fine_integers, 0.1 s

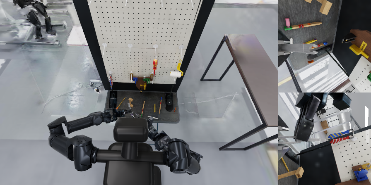R 386 3 202, 70 71 -3, 67 -68 -31, 27. L 428 49 222, 48 -73 -49, -39 -68 62, 14. Camera -149 -43 1369, 55 1 -83, 3 -100 1
38644,258,20191,-17960,-4305,-15199,2712,42797,4878,22210,21790,-2110,8087,1363

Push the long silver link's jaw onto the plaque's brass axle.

37010,-1570,20322,-17905,-4217,-15615,2764,42708,4684,22379,21711,-2116,8075,0
